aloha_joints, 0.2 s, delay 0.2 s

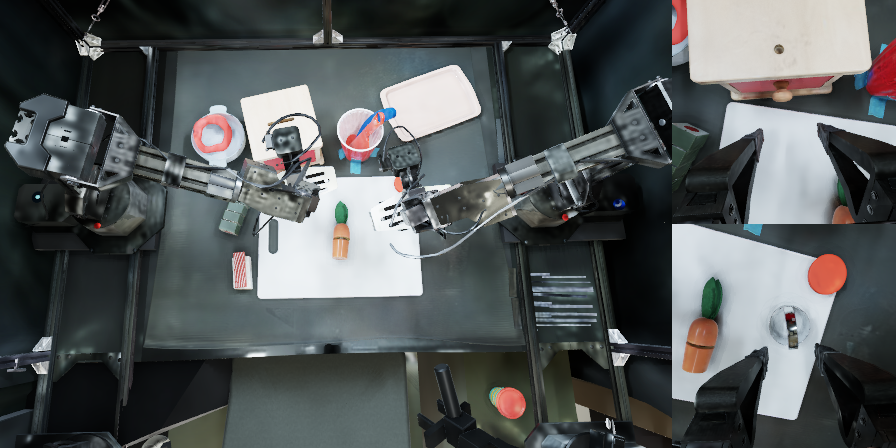R joints 16 0 26 -18 66 99, -38 -141 115, 29 8 -95, 28 -96 0, 43. L joints -9 19 6 32 77 -123, 42 70 93, 54 9 -84, 21 -98 2, 50. Camera -240 -2 888, 22 -1 -98, -2 -100 1
[-0.162, 0.336, 0.105, 0.556, 1.352, -2.152, 0.79, 0.276, -0.004, 0.447, -0.322, 1.154, 1.724, 0.68]

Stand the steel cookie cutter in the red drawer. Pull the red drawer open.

[-0.073, 0.346, 0.203, 0.590, 1.234, -2.146, 0.67, 0.261, 0.022, 0.518, -0.350, 1.045, 1.701, 0.60]
